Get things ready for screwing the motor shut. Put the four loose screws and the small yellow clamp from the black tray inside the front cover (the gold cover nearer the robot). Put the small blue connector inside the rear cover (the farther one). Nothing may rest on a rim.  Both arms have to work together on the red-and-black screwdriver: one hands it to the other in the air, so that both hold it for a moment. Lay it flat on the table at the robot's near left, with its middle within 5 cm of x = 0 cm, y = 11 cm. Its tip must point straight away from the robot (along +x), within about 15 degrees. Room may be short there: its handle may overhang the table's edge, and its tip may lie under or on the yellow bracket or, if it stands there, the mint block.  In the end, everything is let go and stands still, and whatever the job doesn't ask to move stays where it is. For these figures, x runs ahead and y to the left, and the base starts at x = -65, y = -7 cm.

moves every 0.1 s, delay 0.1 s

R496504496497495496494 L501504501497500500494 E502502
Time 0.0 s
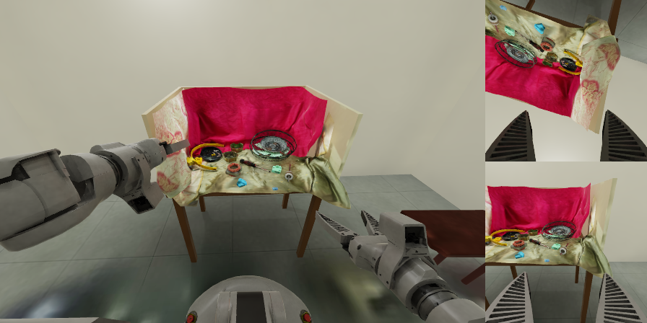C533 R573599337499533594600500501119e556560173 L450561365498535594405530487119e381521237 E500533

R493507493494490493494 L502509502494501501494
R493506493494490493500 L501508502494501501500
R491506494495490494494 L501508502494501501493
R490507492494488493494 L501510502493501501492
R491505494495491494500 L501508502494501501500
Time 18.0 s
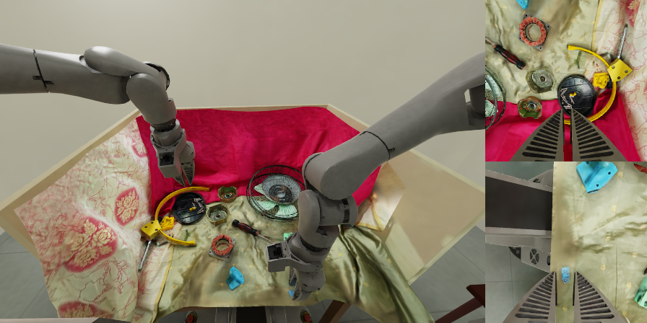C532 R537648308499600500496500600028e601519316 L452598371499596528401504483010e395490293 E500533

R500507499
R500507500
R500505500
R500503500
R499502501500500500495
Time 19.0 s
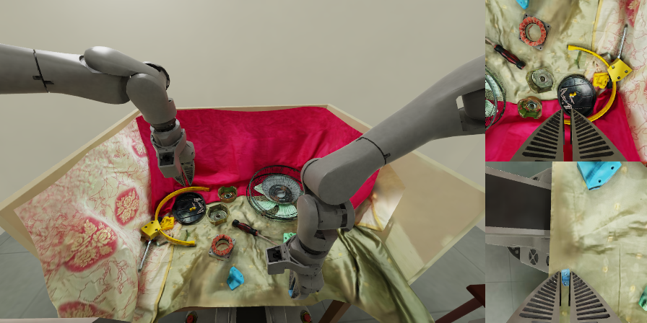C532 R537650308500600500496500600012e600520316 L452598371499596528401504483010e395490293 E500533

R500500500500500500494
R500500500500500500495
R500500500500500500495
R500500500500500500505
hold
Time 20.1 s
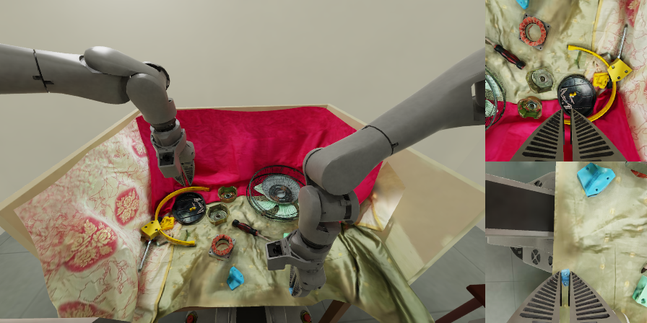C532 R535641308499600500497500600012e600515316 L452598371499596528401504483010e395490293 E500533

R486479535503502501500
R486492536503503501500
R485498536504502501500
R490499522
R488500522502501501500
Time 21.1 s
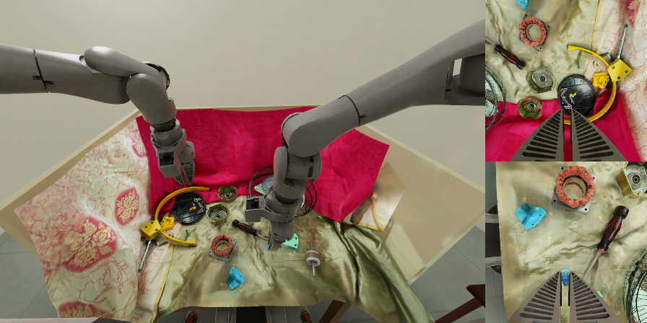C532 R522635336494599508505492600012e592511320 L452598371499596528401504483010e395490293 E500533

R481499534503503502500e485501506
R487500522
R487500523502501501500
R485500528502502502500
R481499533503502502500
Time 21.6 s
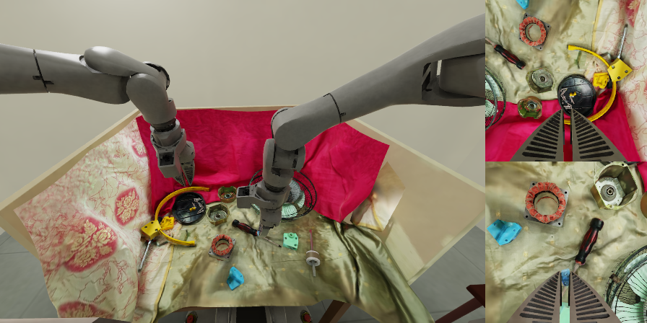C532 R514635350492599513509488599012e586513322 L452598371499596528401504483010e395490293 E500533

R487500522
R486500522502501501500
R483500528502502502500
R480499533503502502500
R487500522
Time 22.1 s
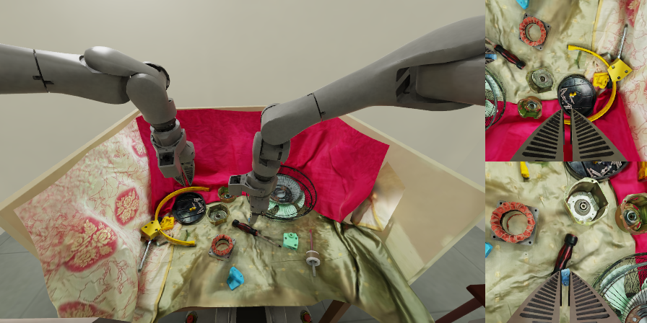C532 R507635364490598517514484598012e580515324 L452598371499596528401504483010e395490293 E500533

R486500522502501502500e490511503
R484500528502502502500e487513503
R484501531502503501500
R490501520
R488500521502501501500
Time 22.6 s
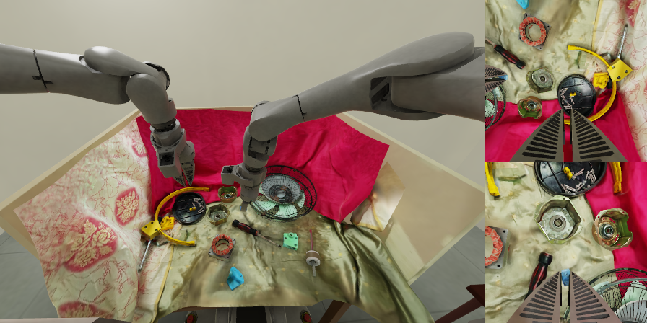C532 R500635376488597521517481597012e573519325 L452598371499596528401504483010e395490293 E500533

R484500528502502502500
R480500533503502502500
R486500521
R486500520502501501500
R484499528502502502500e480516500
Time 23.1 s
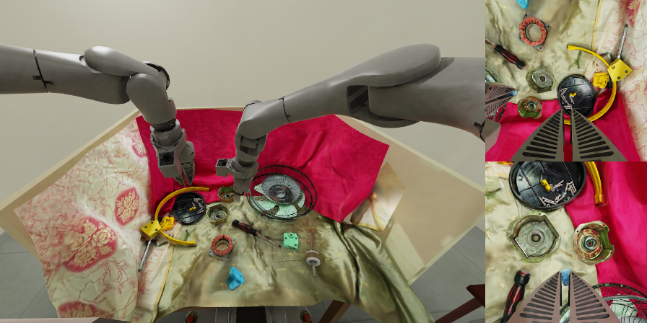C532 R494635388487596525521478595012e564523326 L452598371499596528401504483010e395490293 E500533

R480500533502503502500e474519499
R488503518
R487503519502502501500
R485503527503502502500
R483504531503502502500
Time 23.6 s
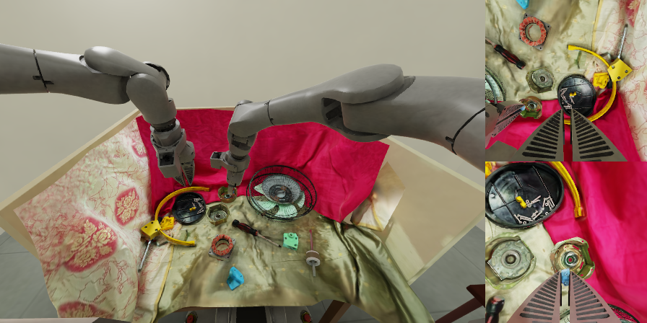C532 R486635403484594529526475593012e554530325 L452598371499596528401504483010e395490293 E500533

R487516521
R491527511
R495527502
R497520498
R500511498
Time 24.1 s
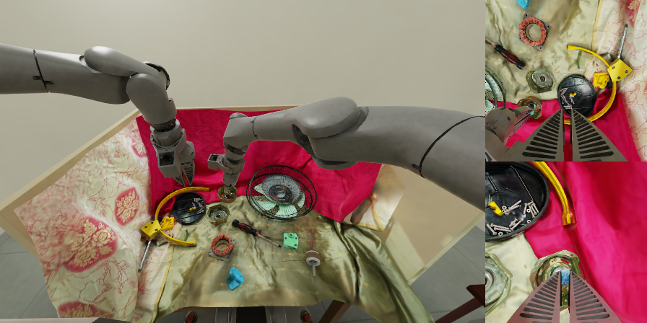C532 R482643409483594531527474593012e543540321 L452598371499596528401504483010e395490293 E500533

R501505500e498509497
R501502501500500499514e498506498
R504504497499501500509
R502501498500500500505
R501498501e500501500
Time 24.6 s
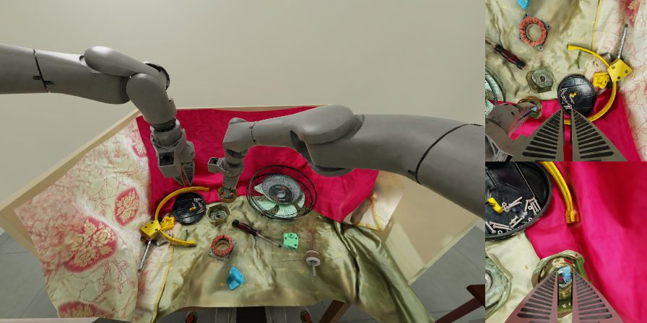C532 R482645408484594531527474593021e543542320 L452598371499596528401504483010e395490293 E500533

R500498501e497503498
R504504498
R502489500
R501476500
R500471503500500500524
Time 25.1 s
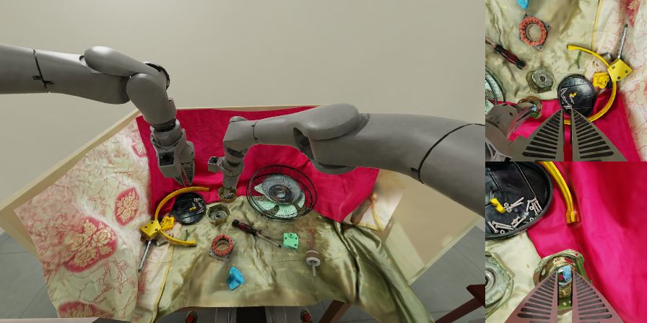C532 R482642408484594530527475593021e544541321 L452598371499596528401504483010e395490293 E500533

R499474504501500500524
R498485502501500500514
R499492502
R498496502
R498497502
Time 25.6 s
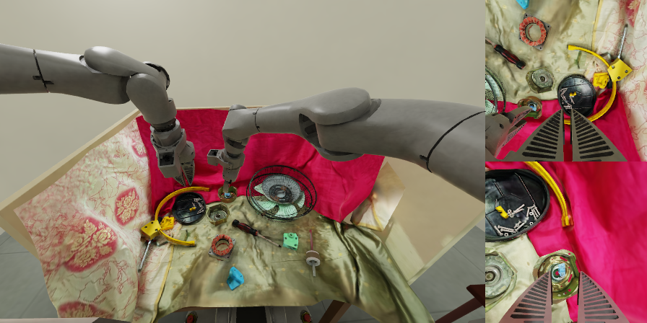C532 R483636408484594531527474593044e546536322 L452598371499596528401504483010e395490293 E500533

R498497502
R498497501
hold
hold
hold
hold
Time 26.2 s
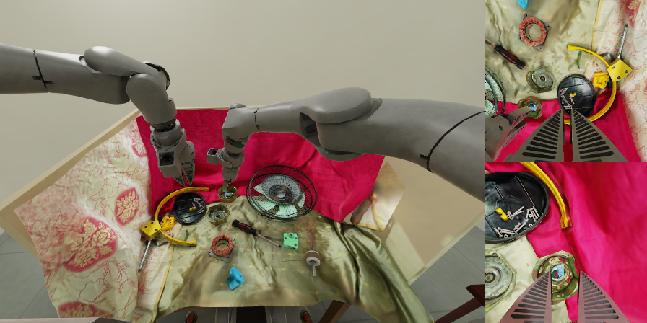C532 R482635409484594531527474593044e546536323 L452598371499596528401504483010e395490293 E500533

hold
R501500499e501499500
R503499497499501501500e505496502
R506498493498502501500e511490504
R512497489498504501500e517484506
R519495483497505500500e524480507
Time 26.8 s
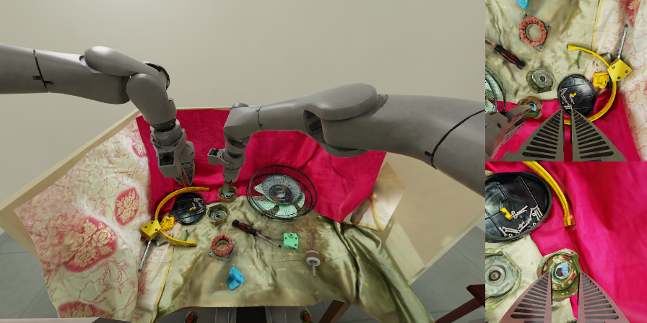C532 R483635405483594529530477593044e551533324 L452598371499596528401504483010e395490293 E500533

R527495476496505499500e529476507
R533497469494506498500e532473506
R539497461493507497500e534472503
R543496454492508497500e536471501
R547495447491508496500e537471498
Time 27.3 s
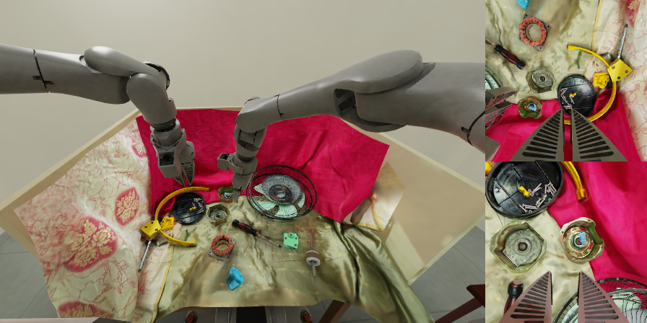C532 R499635386489598519540487591044e565521326 L452598371499596528401504483010e395490293 E500533

R547493444491508495500e534472496
R544492443491507495500e531475494
R540492445491506495500e528478493
R534492452492505496500e523482493
R525493463494503497500e518487494
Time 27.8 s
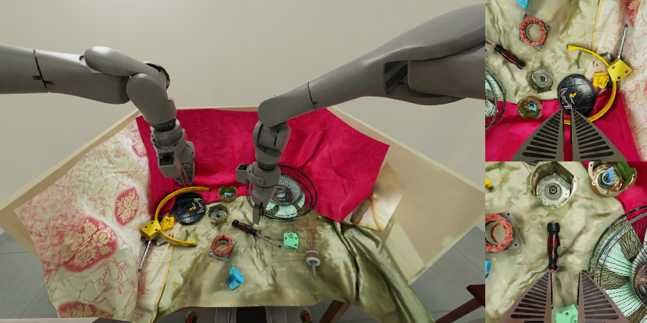C532 R519633357498600504550498587044e579511324 L452598371499596528401504483010e395490293 E500533

R516495477496502498500e511492496
R508498490e505496498
R504499498
R502500499
R502500499
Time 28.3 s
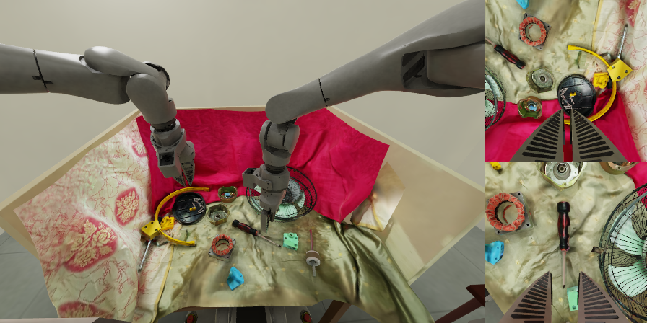C532 R522631352499600500551500586044e582508323 L452598371499596528401504483010e395490293 E500533

R502500499
R502500499
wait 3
L499501501e500500501
L497504504498498500500e503501504
L493509508497497500500e506502509
L491514510495496500500e509503513
L489518512494495500500e512505517
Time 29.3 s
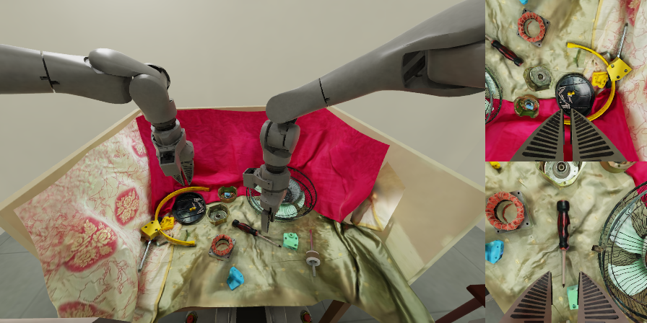C532 R523631352499600500551500586044e582508323 L450601374497597525402503479010e398491296 E500533

L488521514494494500500e515507521
L489523516493493500500e518509523
L489525517493492500500e521512526
L490527518493492500500e523514526
L492528517493492499500e525517526
